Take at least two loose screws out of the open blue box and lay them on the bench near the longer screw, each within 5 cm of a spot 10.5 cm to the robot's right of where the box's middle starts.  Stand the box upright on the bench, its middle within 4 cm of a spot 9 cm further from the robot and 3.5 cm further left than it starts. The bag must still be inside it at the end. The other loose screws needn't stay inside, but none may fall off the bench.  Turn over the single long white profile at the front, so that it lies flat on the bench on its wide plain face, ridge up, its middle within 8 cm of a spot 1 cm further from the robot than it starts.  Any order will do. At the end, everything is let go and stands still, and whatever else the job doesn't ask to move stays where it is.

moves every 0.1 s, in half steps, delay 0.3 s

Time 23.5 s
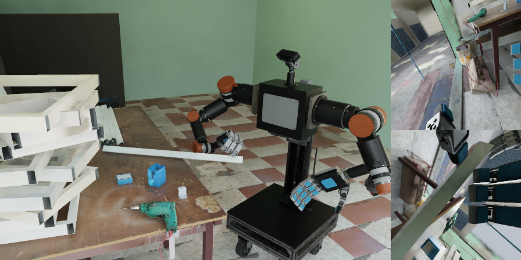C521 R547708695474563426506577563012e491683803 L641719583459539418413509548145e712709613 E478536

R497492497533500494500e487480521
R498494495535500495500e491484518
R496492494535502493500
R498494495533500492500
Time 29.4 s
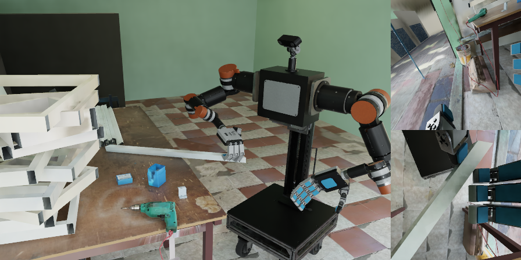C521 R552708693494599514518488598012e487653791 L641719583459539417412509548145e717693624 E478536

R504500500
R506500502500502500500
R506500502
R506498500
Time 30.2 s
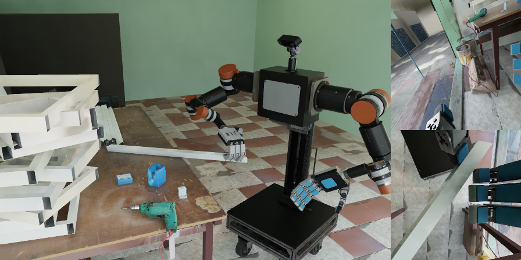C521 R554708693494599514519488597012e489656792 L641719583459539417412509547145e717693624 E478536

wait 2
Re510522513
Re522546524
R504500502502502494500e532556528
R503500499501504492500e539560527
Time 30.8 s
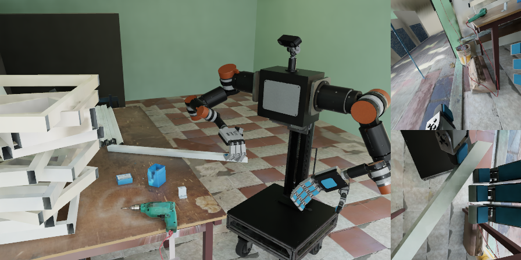C521 R554708693492599513518489598012e490658793 L641719583459539417412509547145e717693624 E478536

R501502498502506490500e546562525
R500504500504506491500e555568525
R504504502505506489500e562570523
R503502503503504488500e568570524
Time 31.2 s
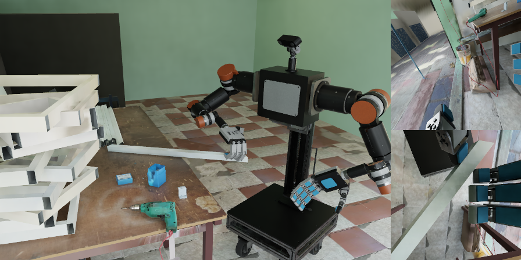C521 R554708693489599512517490598012e496667797 L641719583459539417413509548145e717693624 E478536

R502500505501502492500e555554518
R506500507503502493500
R500502504
R497502503
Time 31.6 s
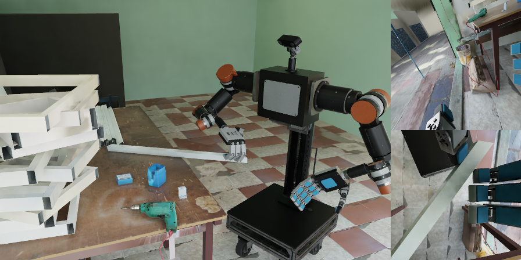C521 R554708693493599513519489597012e503676799 L641719583459539417413509548145e717693624 E478536

R497502503
hold
hold
hold
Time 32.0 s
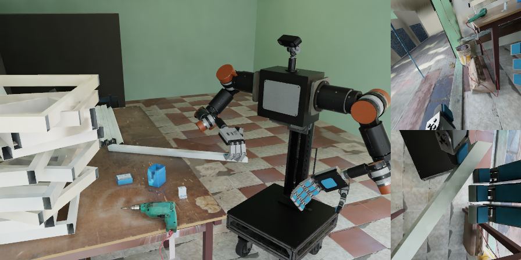C521 R554708693495599514520488597012e505678800 L641719583459539417412509547145e717693624 E478536

hold
hold
hold
R494498498505496498500
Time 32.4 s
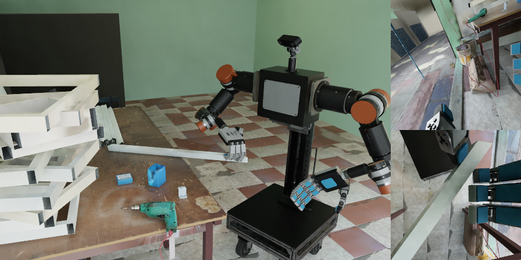C521 R554708694495599514520488597012e506678799 L641719583459539417412509547145e717693624 E478536

R488498497512494498500
R486498497513496499500
R487498495511496500500
R487498495509496499500
R493498497507498499500
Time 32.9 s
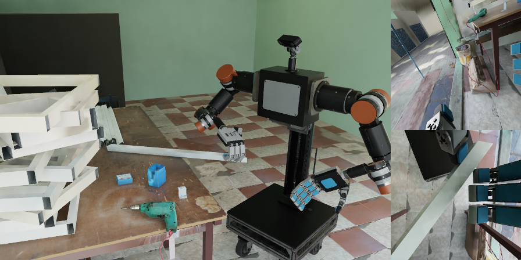C521 R552708693495598521517480597012e504677797 L641719583459539417413509548145e717693624 E478536

R493498497507500499500
R493500497507498499500
R493500497507498499500
R494500498510500497500
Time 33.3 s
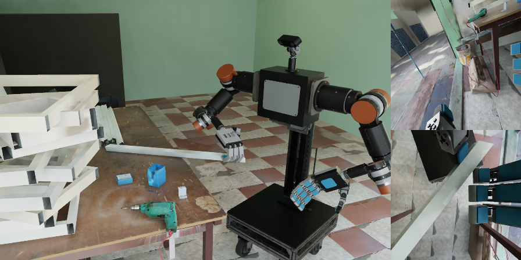C521 R550709693496596527514474595011e503674792 L641719583459539417413509548145e717693624 E478536

R494500498507500499500
R494498498504500500500
R494500498507500499500
R494500498507498499500
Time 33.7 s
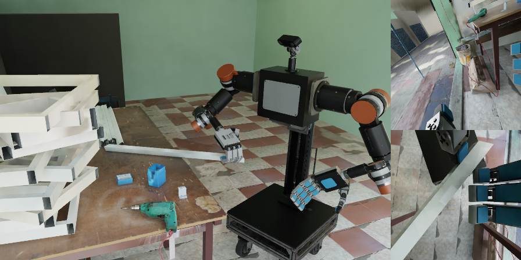C521 R549709692497595532514469594011e502672790 L641719583459539417413509548145e717693624 E478536

R496498498
R496498498504500500500
hold
R497500497507500499500
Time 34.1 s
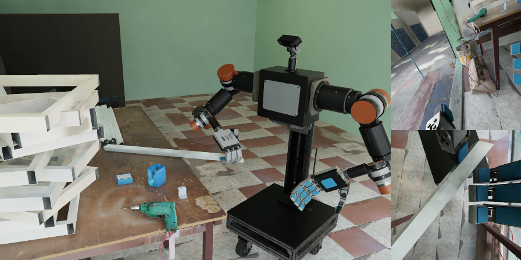C521 R548709692497593536513465593011e501670787 L641719583459539417413509548145e717693624 E478536

R496502498510500497500
R496500498510500497500
R496500498512500496500
R497502497512498496500
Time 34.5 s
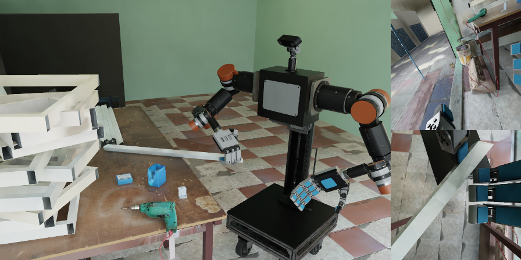C521 R547709692498591541512459591011e501669785 L641719583459539417413509548145e717693623 E478536

R497502497512498498500
R499498497507500499500
Re509506495
Re509508499
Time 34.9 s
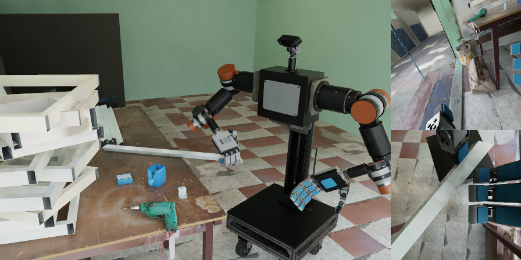C521 R546710691500587550511451586011e502667780 L641719583459539417413509548145e717693623 E478536

hold
hold
hold
hold
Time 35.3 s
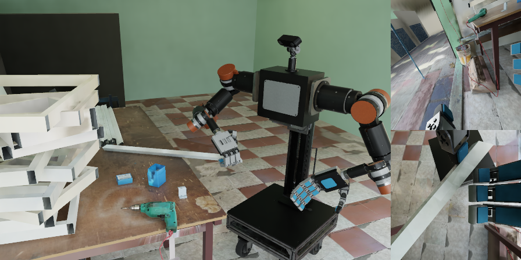C521 R546710691500587550511450586011e503667779 L641719583459539417413509548145e717693624 E478536

hold
R500502500500500500540
R500504500500500500540
R500504500500500500540
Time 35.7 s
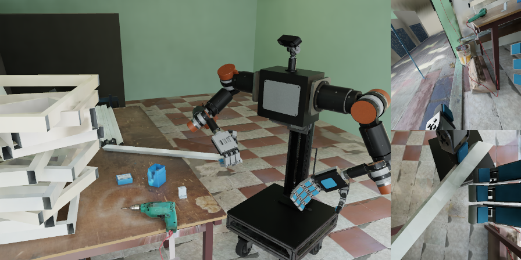C521 R546710691500587550511450586021e503667779 L641719583459539417413509548145e717693624 E478536

R500504500500500500534
R500504500500500500520
R500504500500500500506
R509498493
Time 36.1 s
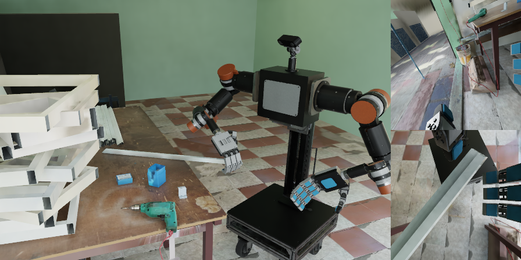C521 R546711691500587550511450586074e503667779 L641719583459539417413509548145e717693623 E478536

R517492485
R518490482
R520490482e517502481
R519490484e518502482
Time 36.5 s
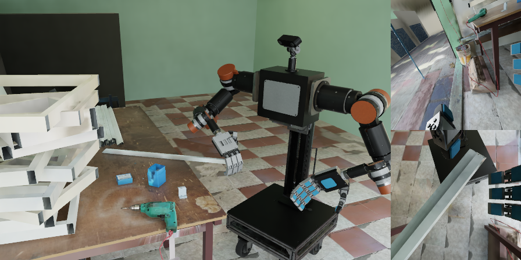C521 R548710689501586550511450586078e504667777 L641719583459539417413509548145e717693623 E478536

R519490484
R527472476
R537452468
R532436470
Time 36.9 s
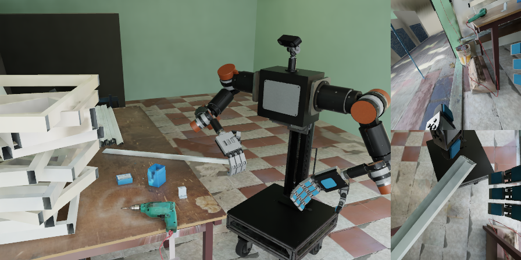C521 R552708686501586550511450586078e506665773 L641719583459539417413509548145e717693623 E478536

R525428476
R516414483
R508404490
R502444494e500476483
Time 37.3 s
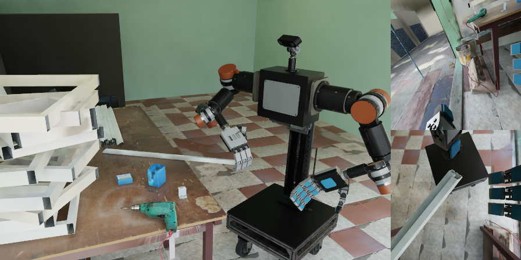C521 R559696681501586551511450586078e507658766 L641719583459539417413509548145e717693623 E478536

R501486498e507502494
hold
hold
hold
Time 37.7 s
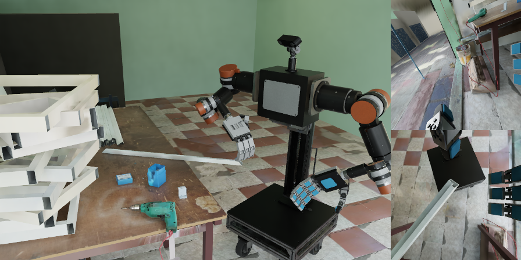C521 R560684679500587550511450586079e506652761 L641719583459539417413509548145e717693623 E478536

hold
L506502492502494496461
L510506480501486492461
L510508476501484492510
L510508476501486492500
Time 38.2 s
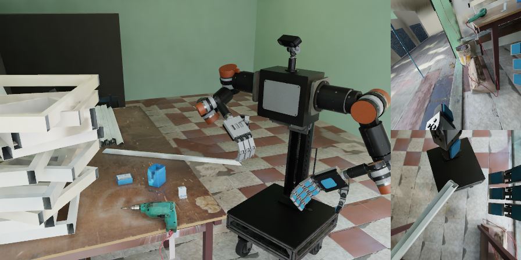C521 R560684679500587550511450586079e506652761 L641719582461540417412510546097e717693623 E478536

L506504485500492494500
L506502485502490494500
L509506478503486493500
L510508476501486492500
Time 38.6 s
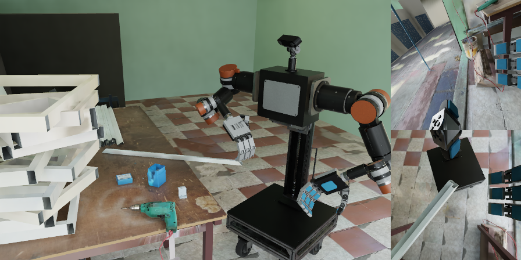C521 R560684679500587550511450586079e506652761 L643721578472543414408515537102e716693622 E478536

L508506480501488492500
L508504480501486492500
L511504479501484492500
L512504477501484492500
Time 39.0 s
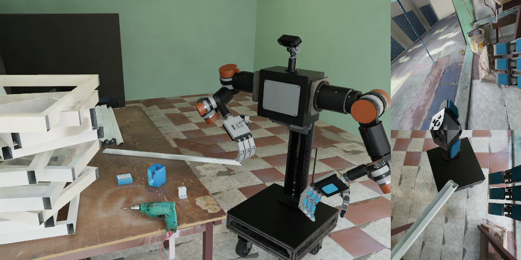C521 R560684679500587550511450586079e506652761 L646723573486546412406521527102e714693621 E478536

L509504478501486492500
L509504478501484492500
L512502477501482492500
L512502477501482492500
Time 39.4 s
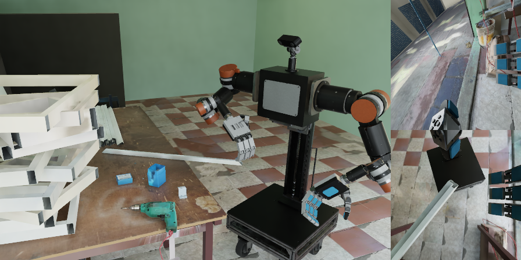C521 R560684679500587550511450586079e506652761 L648724569497547412405526517102e712692620 E478536

L510502480502486494500
L510500480502486494500
L514498477501482492500
L514498477499482491500
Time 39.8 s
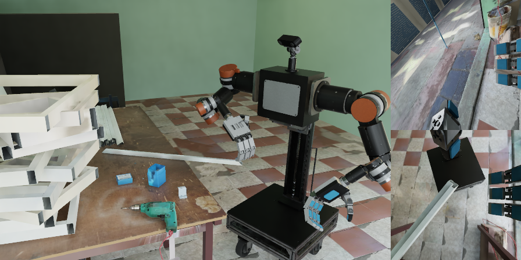C521 R560684679500587550511450586079e506652761 L651725564513549414405532504102e710691618 E478536

L514496477501480492500
L514496477501478492500
L514496477499480491500
L508496486500488496500
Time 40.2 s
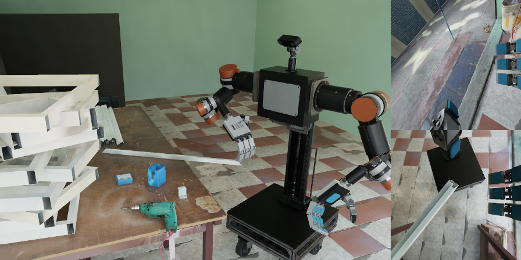C521 R560684679500587550511450586079e506652761 L654725559527548417408538492102e708691616 E478536

L508494486500486496500
L513494479500478494500e497492486
L514492477500478494500e496490483
L515490478499478493500
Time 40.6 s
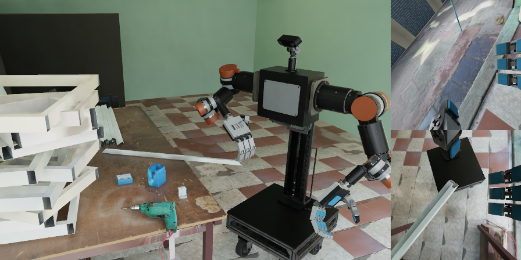C521 R560684679500587550511450586079e506652761 L657724556541546421412543480102e705690614 E478536

L515488480499476493500
L512488481499478493500
L512486481498476495500
L512484481498474495500
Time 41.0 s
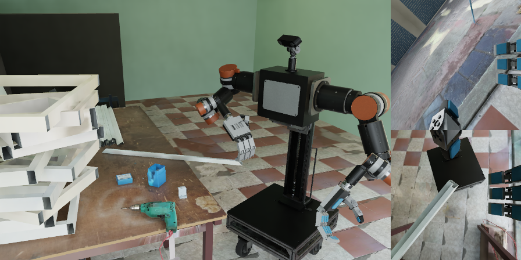C521 R560684679500587550511450586079e506652761 L660722551557544430420547464102e703688612 E478536

L509488484497482497500
L509484484495478496500
L515478480496468494500
L512474477493466495500
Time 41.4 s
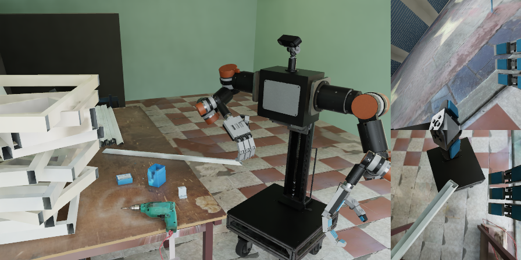C521 R560684679500587550511450586079e506652761 L663720547569540440428550451102e699686610 E478536

L509472478492466494500
L506472481493468497500e483484484
L503472482492470499500e485484483
L504470480488470497500
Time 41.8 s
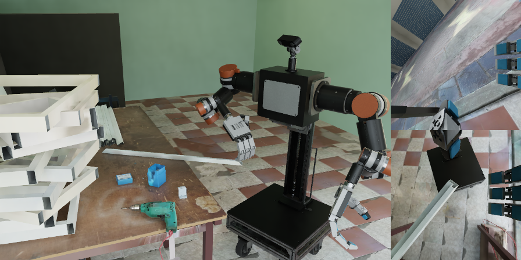C521 R560684679500587550511450586079e506652761 L666715543584534459447550432103e695684608 E478536

L499468480487468499500
L496466479487468501500
L492464477485470500500
L487462479484470502500
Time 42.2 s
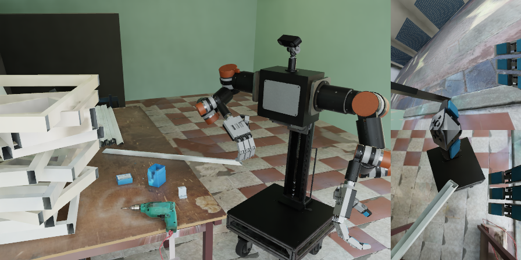C521 R560684679500587550511450586079e506652761 L667709539593531478466544417103e690681605 E478536

L483462478483470504500
L481464477483472504500
L479464478481474503500
L472462478479476504500
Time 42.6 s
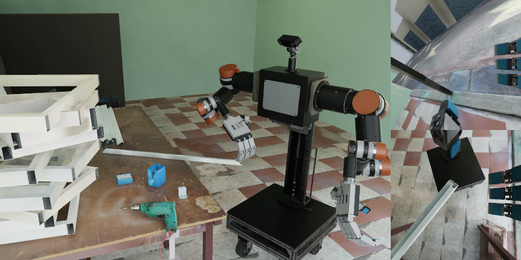C521 R560684679500587550511450586079e506652761 L665701534595531498487533407103e683678605 E478536

L467462476478476506500
L459462473477476508500
L453460472475476507500
L450460473475480507500
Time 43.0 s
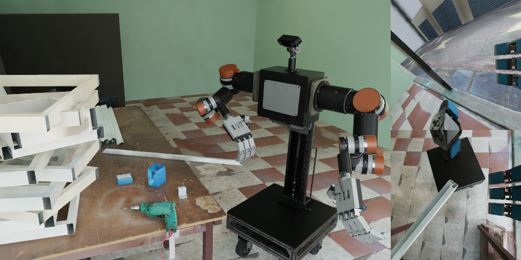C521 R560684679500587550511450586079e506652761 L660694529593535512506518402103e674673605 E478536

L449462472475482507500
L440458471473482508500
L432452470472484510500
L461470484485492505500
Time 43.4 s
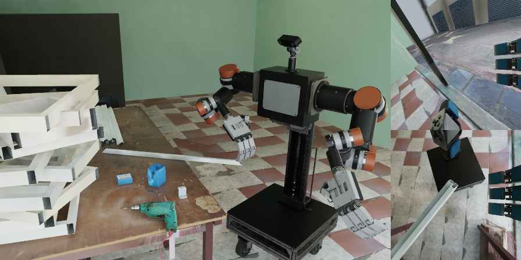C521 R560684679500587550511450586079e506652761 L650686523588544520522501402103e665666606 E478536

L491490496
hold
hold
hold
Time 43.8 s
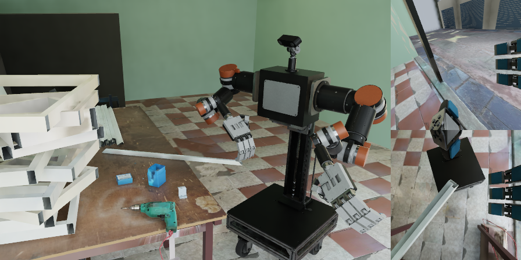C521 R560684680500587550511450586079e506652761 L641680519584550520529490405103e658660607 E478536

E785500
E785500
E744500
E673500
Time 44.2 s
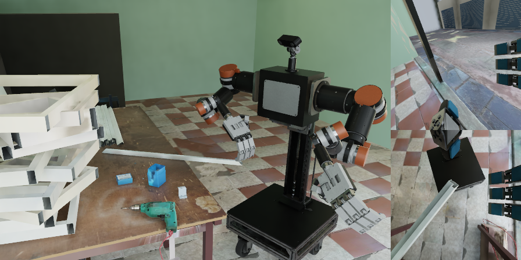C521 R560684680500587550511450586079e506652762 L641680519584550520529490405103e658660606 E491536

E601500
E530500
hold
hold
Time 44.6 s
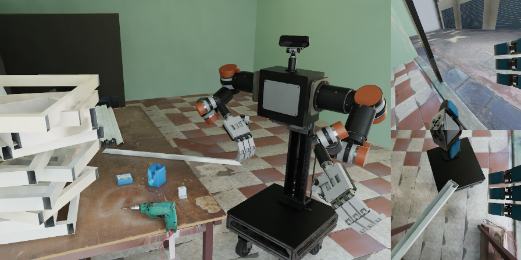C521 R560684680500587550511450586079e506652762 L641680519584550520529490405103e658660606 E531536

B502496496
B503491492
B505486488
B505482487
B506480483
B506479482
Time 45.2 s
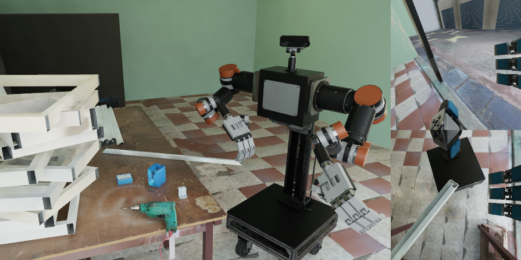C521 R559684680501587550511450586079e505652763 L639680520584550520528490405103e656660607 E535536

B506479482
B506479481
B506479482
B506479482
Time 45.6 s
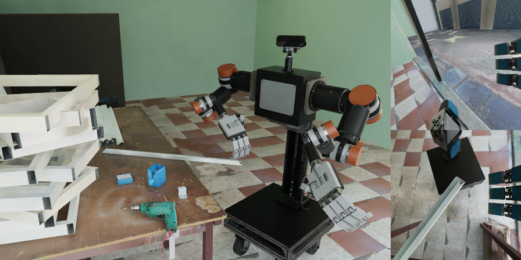C521 R552684686502587550514450586079e502652770 L627680523585550517525490404103e648660609 E535536

B506479482
B505479482
B505479481
B505479481
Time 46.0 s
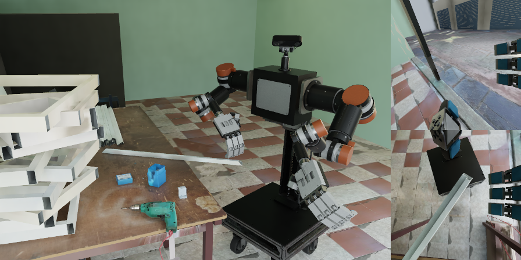C521 R547684690504587550516450585079e499652776 L617680525585550515523490403103e640660611 E535536

B506479481
B506480482
B506480482
B506480482
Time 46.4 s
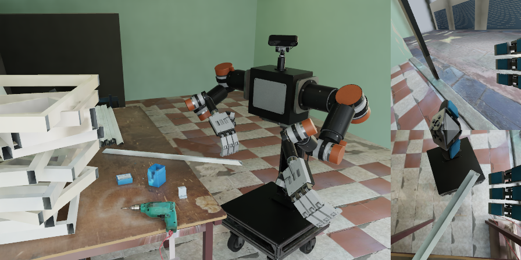C521 R541684696505587550519450585079e495652783 L606680529586550512520490402103e632660614 E535536

B506479482
B506479482
B506479482
B506479481
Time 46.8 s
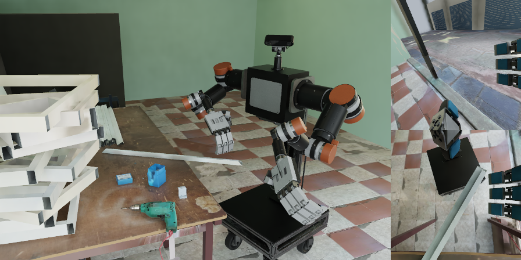C521 R536684702507587550522450584079e493652790 L596680533586550510517490402103e624660617 E535536

B506479481
B506479481
B506479482
B506479482
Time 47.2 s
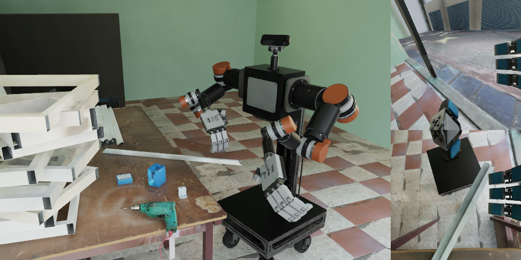C521 R530684708508587549524450583079e490652797 L585680537586550507514490401103e616660620 E535536

B506479482
B506480482
B506480482
B506480482
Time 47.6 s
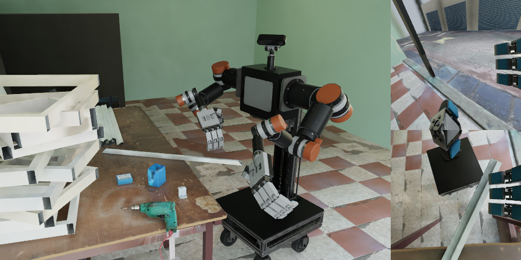C521 R525684714510587549527450582079e487652804 L574680541587550504511490401103e608660624 E535536

B506479482
B506479481
B506479481
B506479481
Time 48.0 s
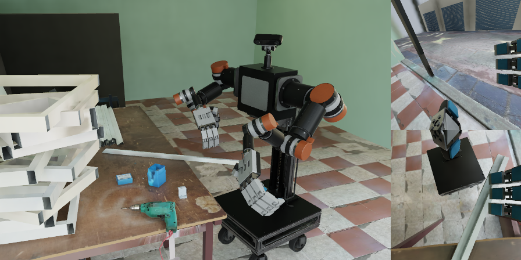C521 R520684720511587549529450582079e485652811 L564680546587550502508490401103e600660627 E535536

B506479482
B506479482
B506479482
B506480482
